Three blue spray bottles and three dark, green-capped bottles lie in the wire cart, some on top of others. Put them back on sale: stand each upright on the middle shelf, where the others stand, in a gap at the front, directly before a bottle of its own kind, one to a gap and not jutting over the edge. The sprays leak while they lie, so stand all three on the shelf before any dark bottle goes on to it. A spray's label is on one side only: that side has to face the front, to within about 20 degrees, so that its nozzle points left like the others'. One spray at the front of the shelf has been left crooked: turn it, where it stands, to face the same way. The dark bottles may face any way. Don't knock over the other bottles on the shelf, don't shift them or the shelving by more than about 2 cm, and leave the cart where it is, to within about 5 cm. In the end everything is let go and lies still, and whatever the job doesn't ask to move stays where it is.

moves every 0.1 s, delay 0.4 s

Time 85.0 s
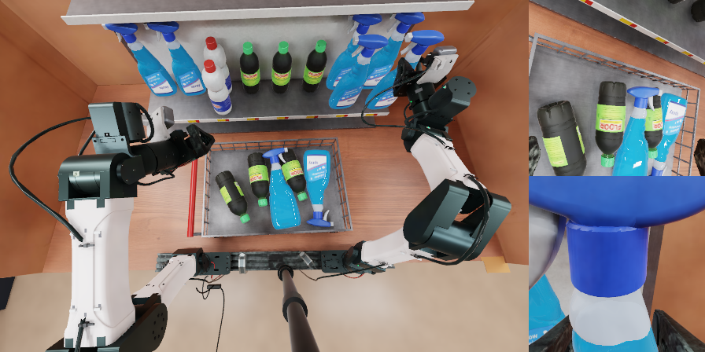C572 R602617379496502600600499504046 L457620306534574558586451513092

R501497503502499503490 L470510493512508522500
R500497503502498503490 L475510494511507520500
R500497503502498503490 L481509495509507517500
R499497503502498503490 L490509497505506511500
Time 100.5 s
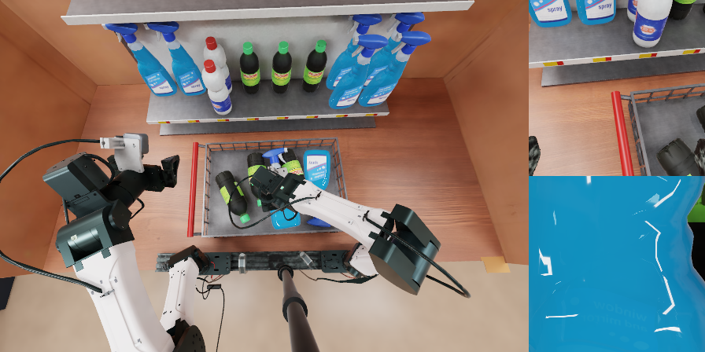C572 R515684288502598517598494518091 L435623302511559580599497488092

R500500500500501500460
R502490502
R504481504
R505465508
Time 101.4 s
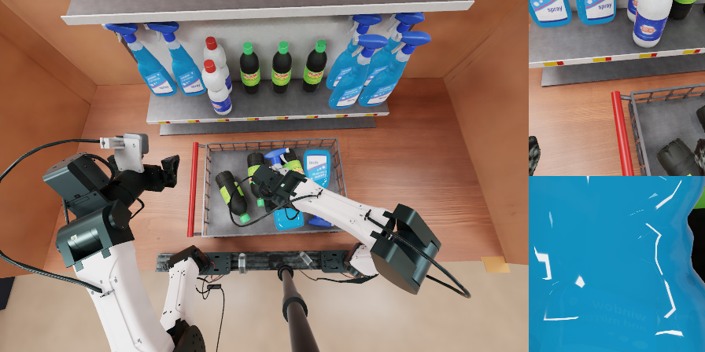C572 R520680286508599510598490518088 L435623302511559580599497488092

R492469512509499507490
R493472511509499506490
R493472511509500506490
R493472511508500506490
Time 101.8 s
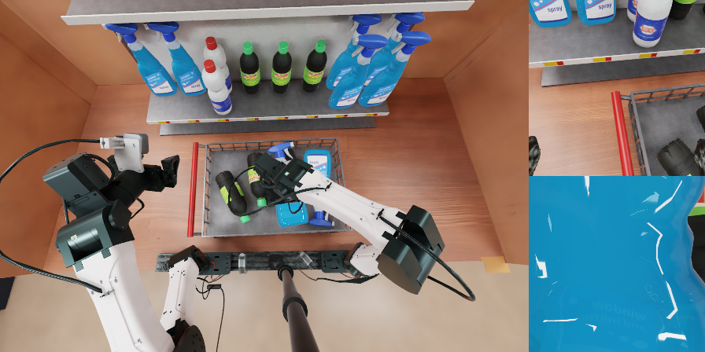C572 R520674289508599510598491517088 L435623302511559580599497488092

R494474511508500505490
R496482508506500504490
R500493504
hold
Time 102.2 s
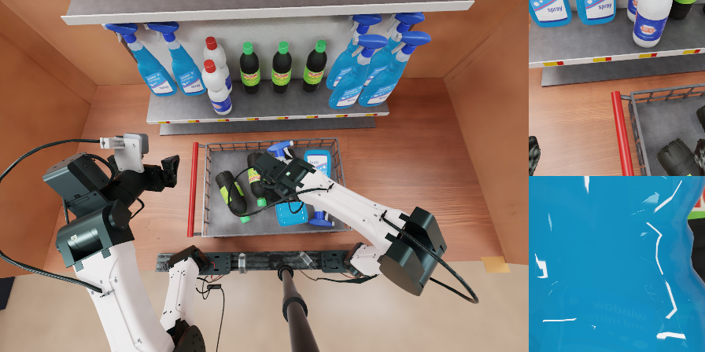C572 R519671290505599512598493517088 L435623302511559580599497488092

hold
hold
hold
hold
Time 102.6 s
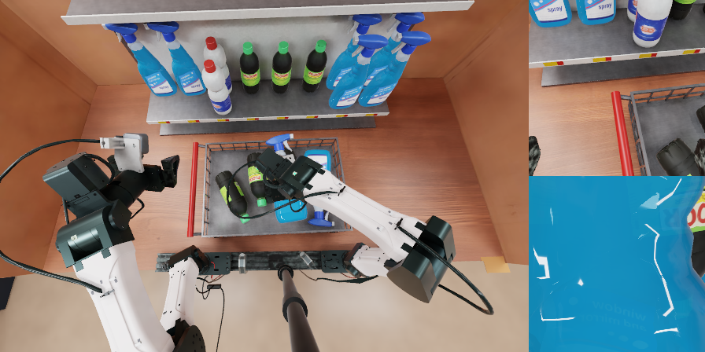C572 R519666292502598517598495517088 L435623302511559580599497488092

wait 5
R498494501500499500490
R496487502500497502490
R491479506501494506490 L504499502501501498485
R485475510501491511490 L507498503502502496485
R482472510501486515490 L513497506504504491493
R479470510501482518490 L519497509505506487500
R476468509502480520490 L526496511507509482500
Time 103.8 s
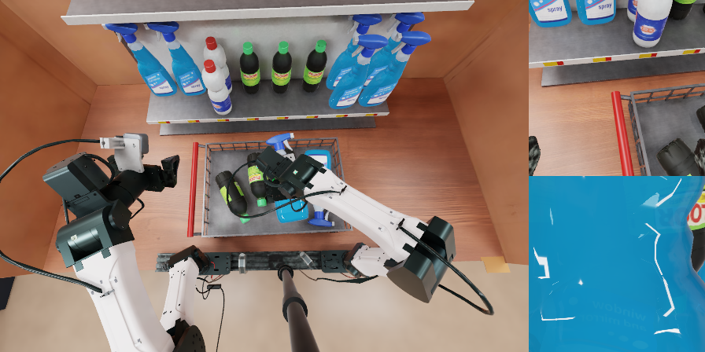C572 R518664292501598518598495519088 L435623302511559580599497488085

R473465510503479522490 L532494512508511479500
R472464509503478523490 L536494511507513476500
R472464508503477524490 L537493509506514475500
R472463507503476525490 L537492506505515474500
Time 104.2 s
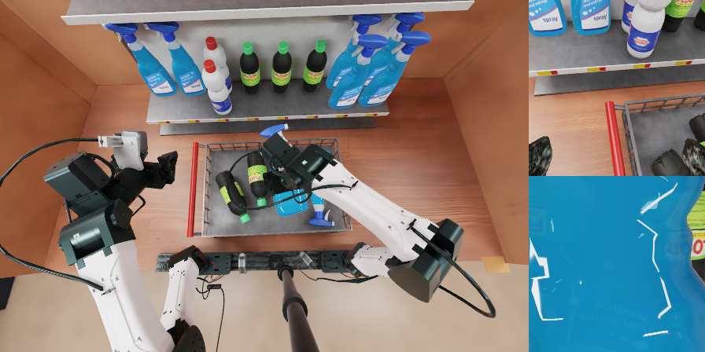C572 R515657297487598518595507530088 L437621305518552583598490485078

R471463506503476526490 L537493504504516474500
R470463505503476526490 L536493503503517474500
R468463504503476527490 L535493503502518474500
R468465504502475527490 L532493502501519475500
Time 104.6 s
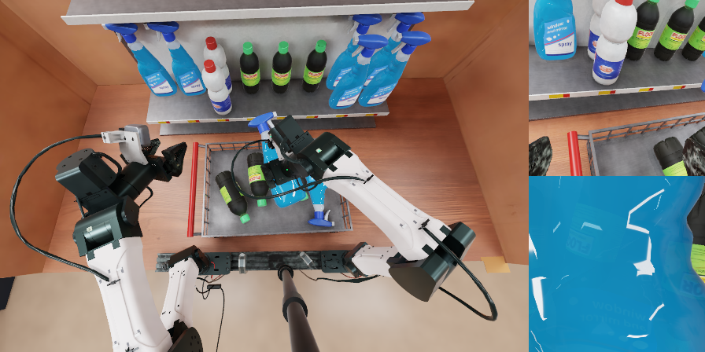C572 R510650303468593516586521546088 L445618310536536586593474472078

R467468504501475527490 L531495502499519475500
R467470503500475527490 L528495500497518476500
R467470502501475528490 L527496499494518477500
R467467501502475529490 L524497499493517479500
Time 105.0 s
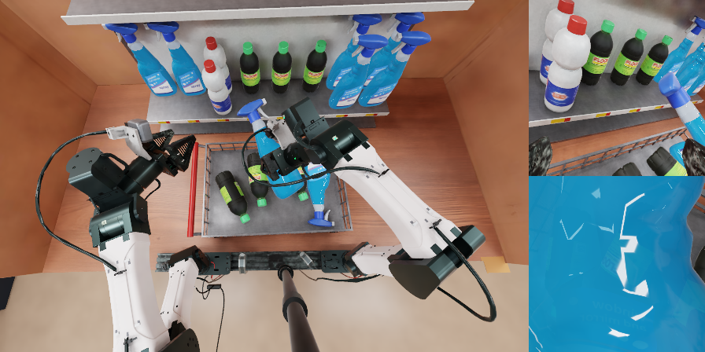C572 R504639307445583512568536564088 L455612314557514581578460453078

R468465500502474530490 L523498499492517480500
R469463499502475530490 L523499499491516481500
R471465497502476529490 L522501499490514483500
R476470493501480525490 L517504500489511486500
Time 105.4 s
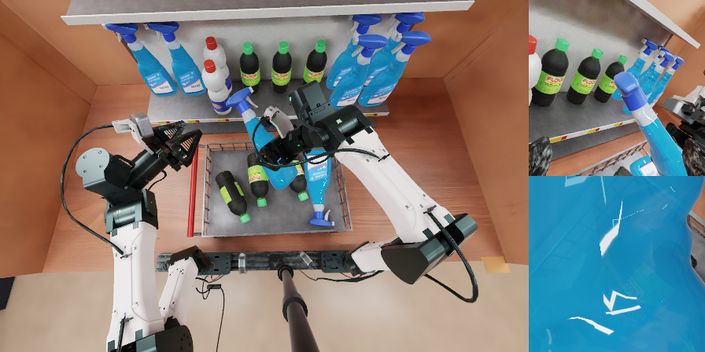C572 R500635311432573504551544574088 L461607315569499573563452439078

R480473491500482522490 L514504502490508489500
R483475491499485520490 L513504503492507492500
R484476492498487519490 L513503503494505494500
R486478492497488518490 L511503504495504495500
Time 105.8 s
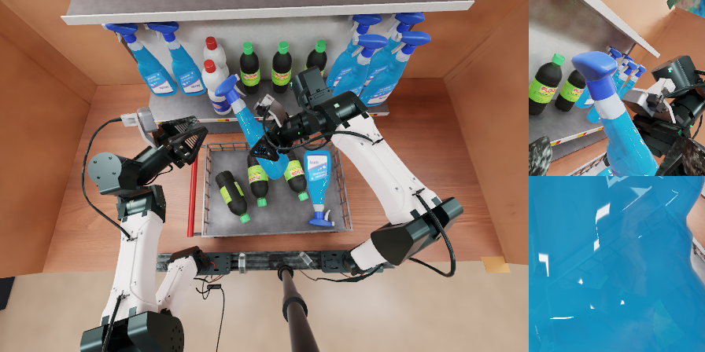C572 R493628314419559494528547584088 L467604314578488561546443431078

R486478493497488517490 L510502505496503496500
R487478493497488517490 L509502506497502496500
R487479493497488517490 L509500506498502496500
R489480491497490516490 L506499506498501496500
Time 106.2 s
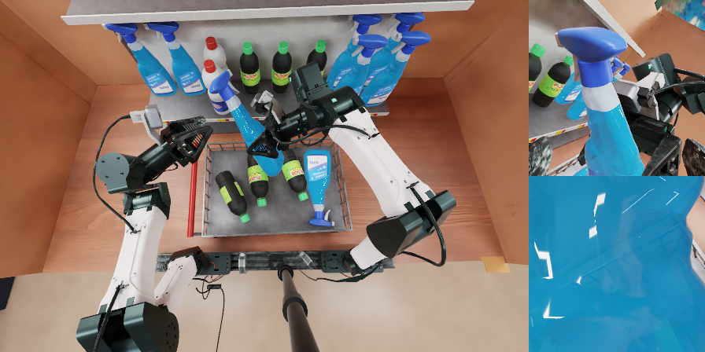C572 R491626314416554490520547586088 L471604314581486557539439431078

R490482490496491514490 L503501506497500497500
R492483490496492513490 L502501505497499498500
R492484491496493512490 L502501504
R492484491496493512490 L502501504
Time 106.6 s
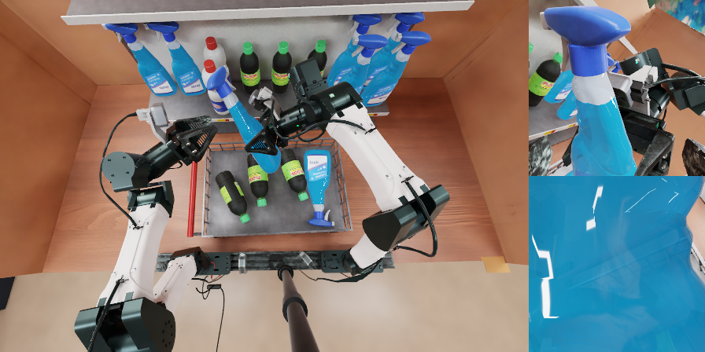C572 R490624315414549486513547587088 L473604315582484555535438430078

R492484491495493512490 L501500504
R492485492496494511490 L501500503
R494487493496494509490 L500500503
R495488492497495508490 L500500502
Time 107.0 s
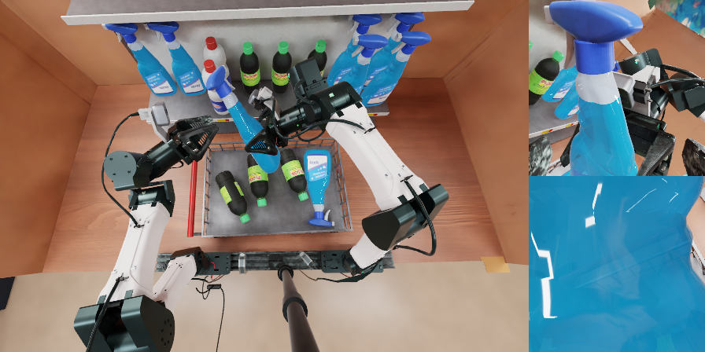C572 R490624314413548485511547587088 L474604315582484555534437431078

R497490493497496506490
R498493494497497504490
R499496496498499503490
R500498498
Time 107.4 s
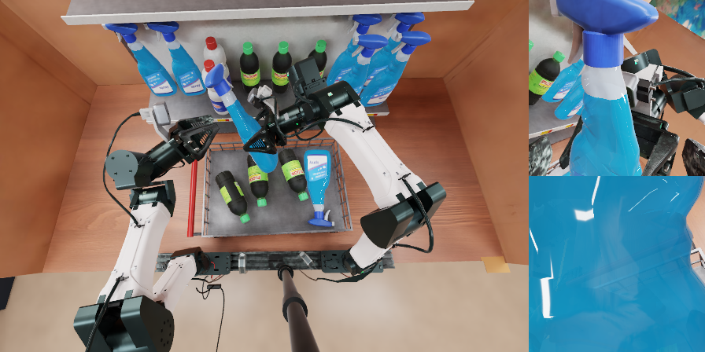C572 R488622314412543482506549587088 L474604316581484556534435432078

R500501498
R501502498
R501503498
R501503498
